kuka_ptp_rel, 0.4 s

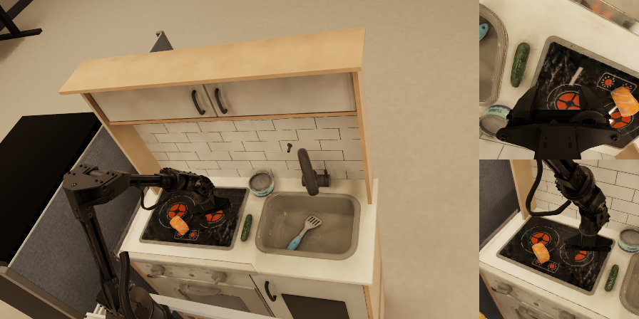R joints -9 21 31 6 33 -42, 296 -36 124, 9 3 -100, -46 89 -2, 56. Camera -162 -514 916, 57 42 -70, 32 -90 -29

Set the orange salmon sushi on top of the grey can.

PTP_REL {A1 9.22, A2 -3.03, A3 3.44, A4 5.93, A5 -2.53, A6 -10.91}
GRIP(56.0)
